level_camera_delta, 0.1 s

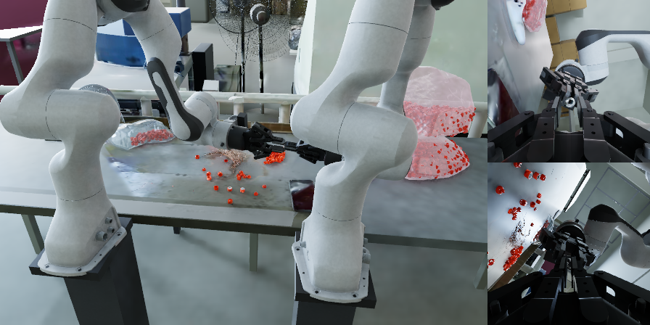R 145 516 989, -93 0 38, -21 -83 -52, 5. L 107 517 1001, 93 0 -37, -6 -98 -16, 21. Camera 666, 0 50 87, 100 0 0

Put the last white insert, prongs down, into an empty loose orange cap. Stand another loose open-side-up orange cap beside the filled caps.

R497500500501499500495 L500500500500500500498
